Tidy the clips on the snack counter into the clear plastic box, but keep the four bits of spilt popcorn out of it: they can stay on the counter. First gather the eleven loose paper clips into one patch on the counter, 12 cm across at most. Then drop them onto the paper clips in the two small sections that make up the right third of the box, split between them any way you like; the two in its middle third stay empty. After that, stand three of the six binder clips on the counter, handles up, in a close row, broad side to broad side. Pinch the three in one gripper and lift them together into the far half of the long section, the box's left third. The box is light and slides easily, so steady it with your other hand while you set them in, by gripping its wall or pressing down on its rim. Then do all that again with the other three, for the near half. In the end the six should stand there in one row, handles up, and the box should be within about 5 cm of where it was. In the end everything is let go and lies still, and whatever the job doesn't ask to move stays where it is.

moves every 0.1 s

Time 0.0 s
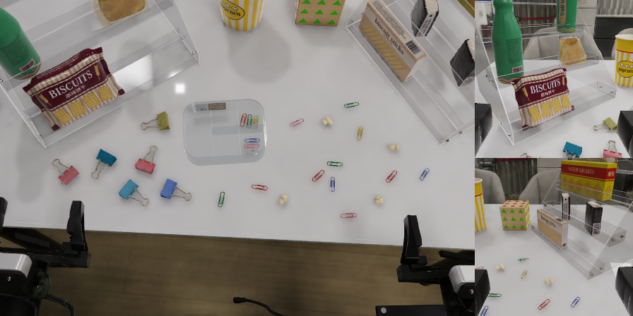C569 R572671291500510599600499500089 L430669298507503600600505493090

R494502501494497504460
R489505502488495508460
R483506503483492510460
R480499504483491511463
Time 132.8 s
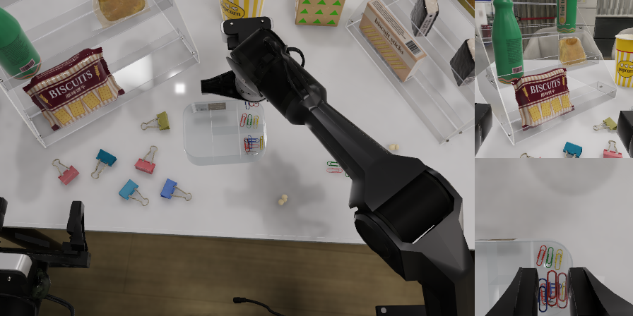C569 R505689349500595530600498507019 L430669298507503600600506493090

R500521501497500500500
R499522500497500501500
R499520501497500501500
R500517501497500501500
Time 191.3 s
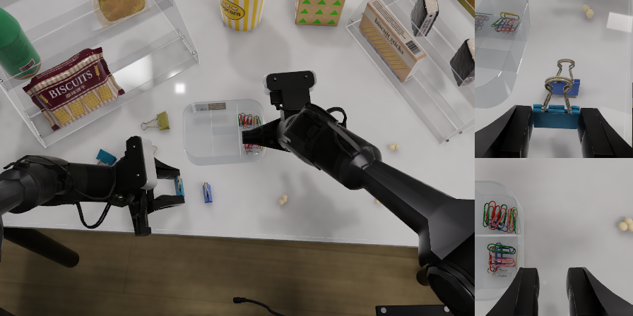C569 R520697334497591542600499508018 L476704313579560513515502401031

L519500496498505489500
L517502498499505491500
L517501498500505493500
L517499498501505493500
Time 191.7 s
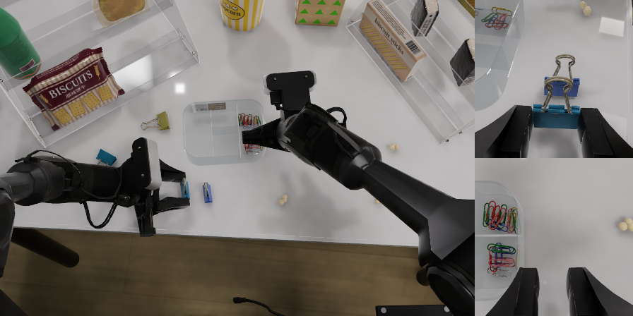C569 R520697334497591542600499508018 L477708313581558510513499401031

L516498497501504493500
L515498497501504493500
L513495497501503493500
L513495498501503493500
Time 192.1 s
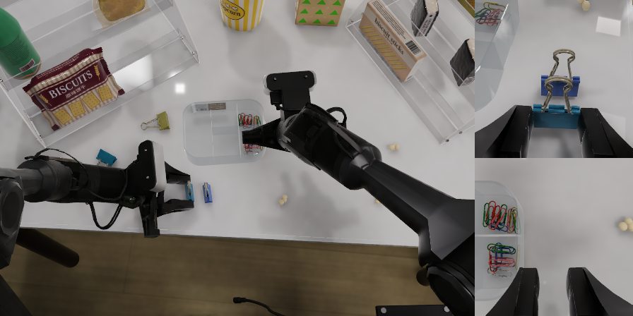C569 R520697334497591542600499508018 L479711313581558508511499401031

L513495498501504493500
L514496497501504493500
L513493497501504493500
L512493496501503494500
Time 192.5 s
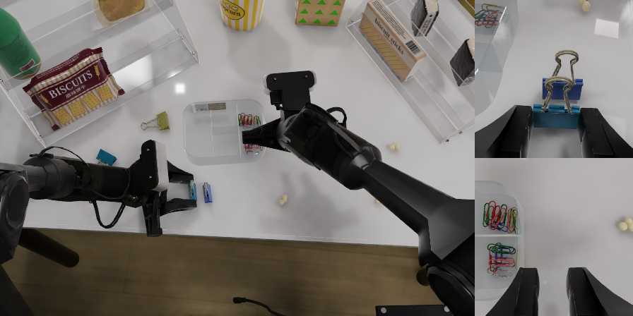C569 R520697334497591542600499508018 L480712314582557507509499400031

L510493496501503495500
L510493495500503495500
L509493495500502495500
L509493495500502495500
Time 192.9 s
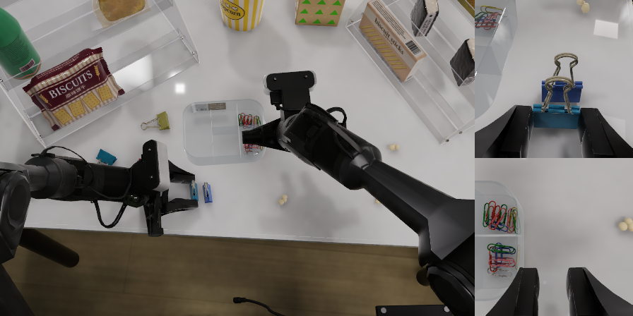C569 R520697334497591542600499508018 L481712314582556507509499400031

L508494496500502495500
L506494496500502496500
L504494497500501497500
L502495498
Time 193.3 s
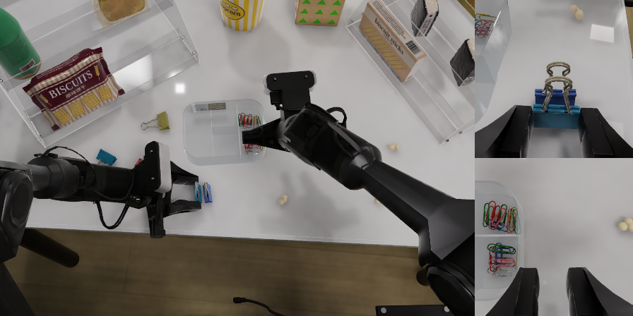C569 R520697334497591542600499508018 L483711313584554505507499400031

L501497499
L500498499
hold
hold
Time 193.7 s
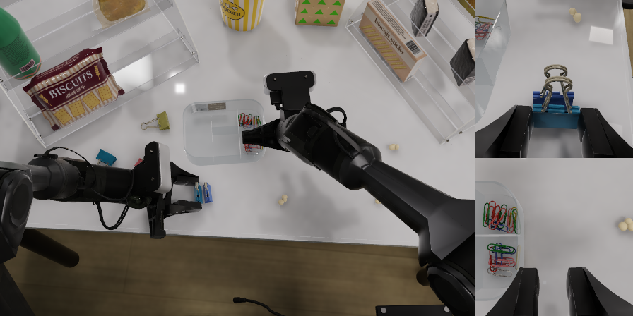C569 R520697334497591542600499508018 L483710312584553505507498400031

hold
hold
hold
hold
L500500501500500500514
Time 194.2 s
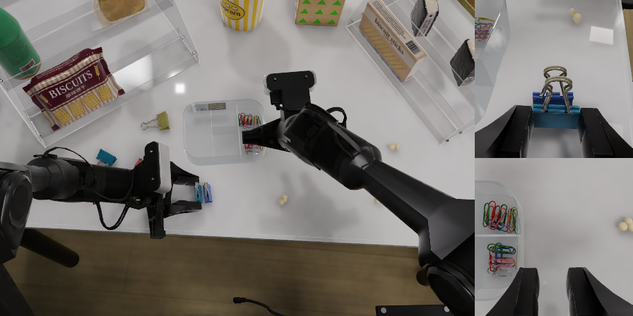C569 R520697334497591542600499508018 L483710312584553505507499400033

L500500501500500500511
L500500501500500500506
hold
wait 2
L494492501502497500500
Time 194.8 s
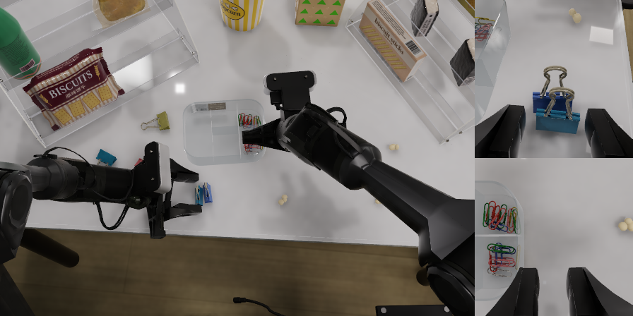C569 R520697334497591542600499508018 L483710312584553505507499400042

L489485501504495500500
L478481502504489500500
L470482505503483501500
L465487508501478501500
